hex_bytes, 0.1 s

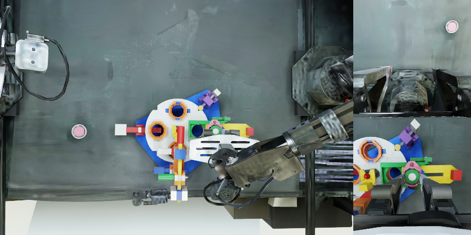R 138 733 -16, 0 97 26, 100 1 -3, 28. L -290 612 114, 8 100 0, 1 0 -100, 59. Camera 852, 6 100 3, 100 -6 0

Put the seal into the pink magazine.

8068017FF800800800FFF800800800800800800108
